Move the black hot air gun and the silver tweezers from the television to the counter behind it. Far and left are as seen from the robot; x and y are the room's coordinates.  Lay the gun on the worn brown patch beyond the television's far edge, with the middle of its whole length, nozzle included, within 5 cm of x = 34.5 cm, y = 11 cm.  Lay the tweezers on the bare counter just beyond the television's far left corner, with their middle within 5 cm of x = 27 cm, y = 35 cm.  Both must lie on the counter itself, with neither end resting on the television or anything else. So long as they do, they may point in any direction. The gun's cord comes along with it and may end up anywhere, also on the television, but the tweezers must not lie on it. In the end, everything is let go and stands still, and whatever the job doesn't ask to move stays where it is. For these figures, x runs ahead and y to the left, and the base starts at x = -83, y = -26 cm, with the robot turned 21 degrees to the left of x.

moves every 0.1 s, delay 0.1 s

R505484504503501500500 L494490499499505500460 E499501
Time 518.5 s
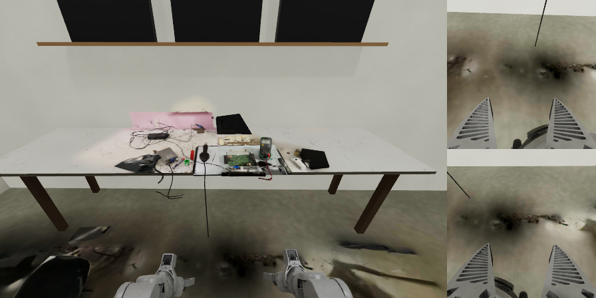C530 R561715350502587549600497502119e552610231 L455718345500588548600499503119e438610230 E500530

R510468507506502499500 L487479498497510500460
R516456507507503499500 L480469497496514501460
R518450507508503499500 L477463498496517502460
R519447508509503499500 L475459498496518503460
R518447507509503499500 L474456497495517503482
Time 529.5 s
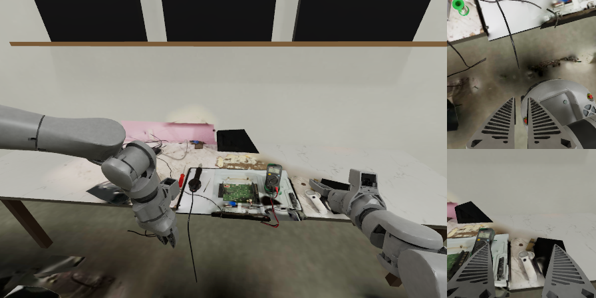C530 R595607373520540589598496479119e555610229 L460639335503599514595501468024e397503292 E500530

B521491503
B521491503
B521491503
B521490503
B521490503
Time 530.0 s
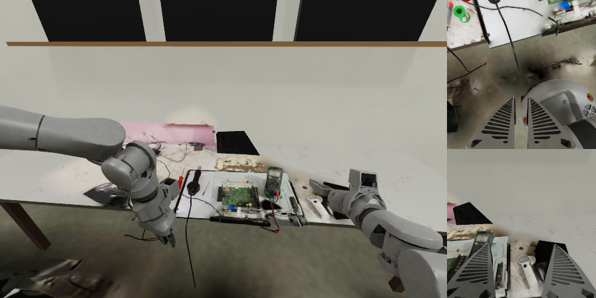C530 R595607373520540589598496479119e555610229 L460639335503599514595501468024e397503292 E500530

B521490504
B521491504
B521491504
B521491503
B521491503
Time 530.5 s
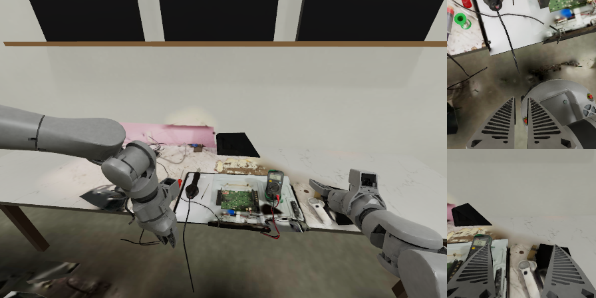C530 R595607373520540589598496479119e555610229 L460639335503599514595501468024e397503292 E500530

B521491503
B521491503
B521491503
B521491503
B521491504
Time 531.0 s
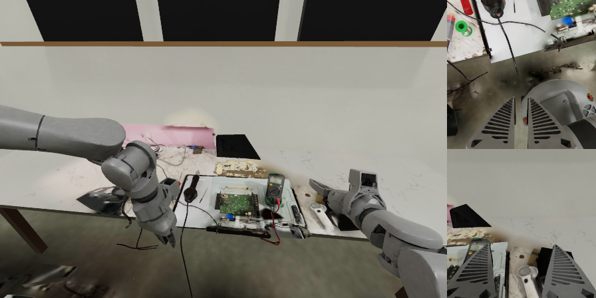C530 R595607373520540589598496479119e555610229 L460639335503599514595501468024e397503292 E500530

B521491504
B521490503
B521490503
B521490503
B521491503
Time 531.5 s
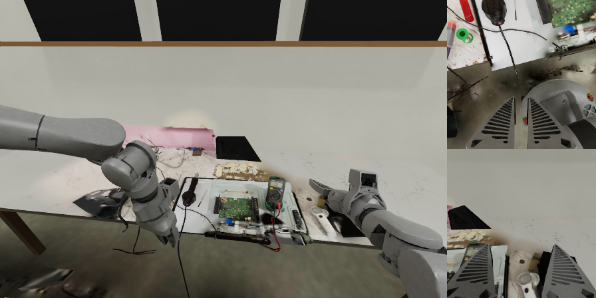C530 R595607373520540589598496479119e555610229 L460639335503599514595501468024e397503292 E500530

B521491503
B521491504
B521491504
B521491504
B521491503
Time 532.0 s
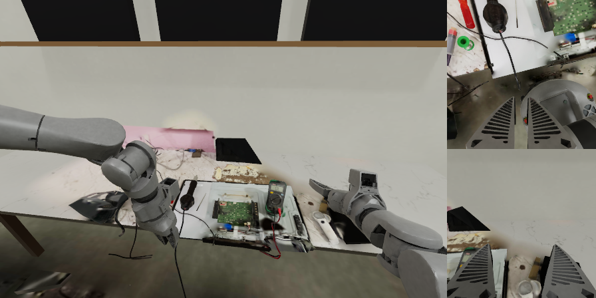C530 R595607373520540589598496479119e555610229 L460639335503599514595501468024e397503292 E500530

B521491503
B521491503
B521490503
B521490503
B521490503
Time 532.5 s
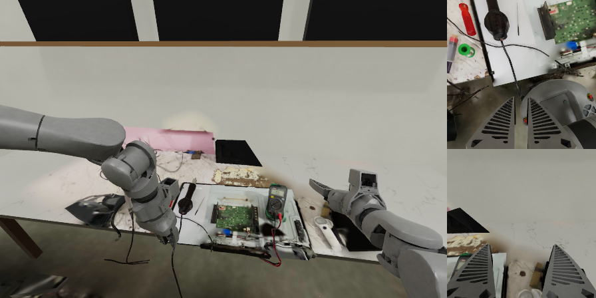C530 R595607373520540589598496479119e555610229 L460639335503599514595501468024e397503292 E500530

B521491503
B521491504
B521491504
B521491503
B521491503
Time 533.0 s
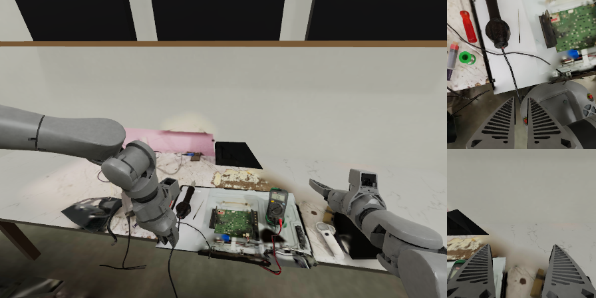C530 R595607373520540589598496479119e555610229 L460639335503599514595501468024e397503292 E500530

B521491503
B521490503
B521490503
B521490504
B521491504
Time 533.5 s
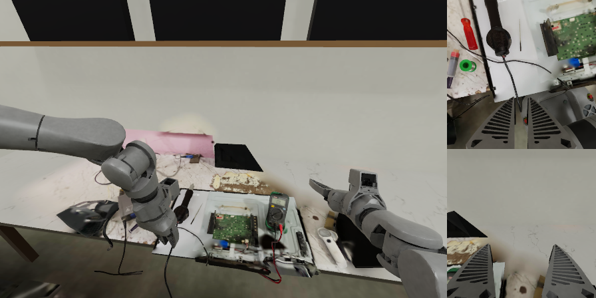C530 R595607373520540589598496479119e555610229 L460639335503599514595501468024e397503292 E500530

B521491503
B521491503
B521491503
B521491503
B521491504
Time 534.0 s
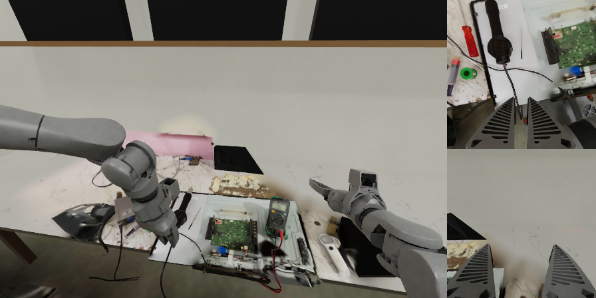C530 R595607373520540589598496479119e555610229 L460639335503599514595501468024e397503292 E500530

B521490503
B521490503
B521490503
B521491504
B521491504
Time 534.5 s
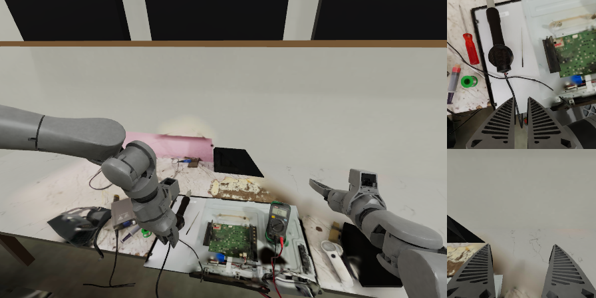C530 R595607373520540589598496479119e555610229 L460639335503599514595501468024e397503292 E500530

B521491504
B521491503
B521491503
B521490503
B521490503
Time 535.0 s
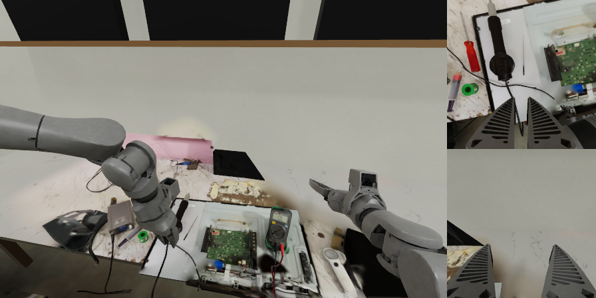C530 R595607373520540589598496479119e555610229 L460639335503599514595501468024e397503292 E500530

B521490503
B521491503
B521491503
B521491504
B521491504
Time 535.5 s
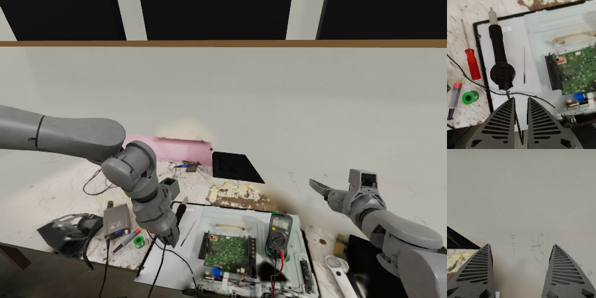C530 R595607373520540589598496479119e555610229 L460639335503599514595501468024e397503292 E500530

B521490504
B521490503
B521490503
B521491503
B521491503
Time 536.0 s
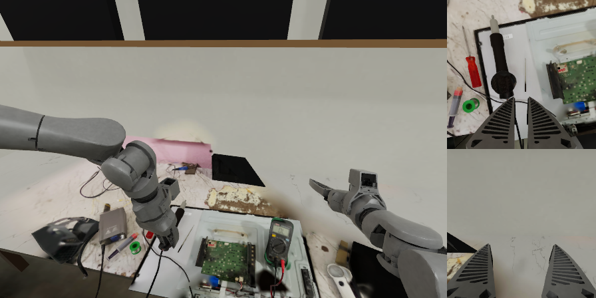C530 R595607373520540589598496479119e555610229 L460639335503599514595501468024e397503292 E500530

B521491503
B520491503
B520490503
B520490504
B521490504
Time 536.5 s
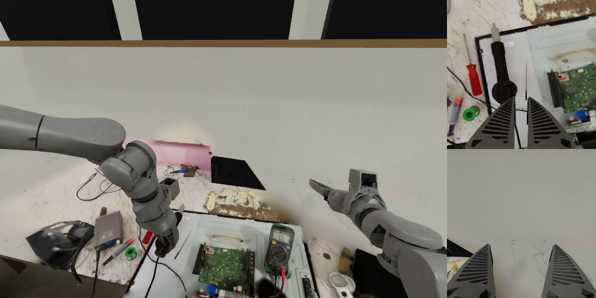C530 R595607373520540589598496479119e555610229 L460639335503599514595501468024e397503292 E500530

B516492502
B512494501
B507496501
hold
hold
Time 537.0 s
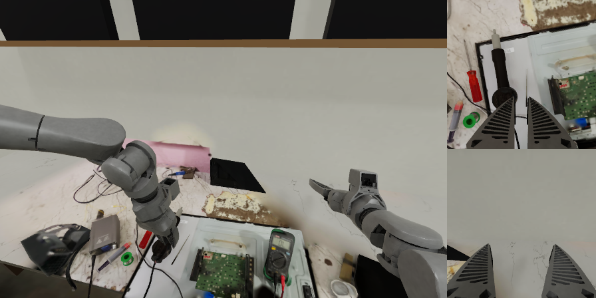C530 R595607373520540589598496479119e555610229 L460639335503599514595501468024e397503293 E500530

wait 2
L506513510502500500500e507505510
L519537525506501499500e520515527
L525544526506502497500e524520531
L515527509e514513518
L503509500
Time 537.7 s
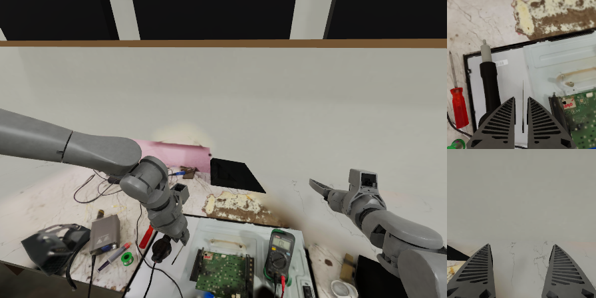C530 R595607373520540589598496479119e555610229 L466650344506598520594501466024e403507300 E500530

L500502500
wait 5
L500502501
L500502501
L500502501
L500502501
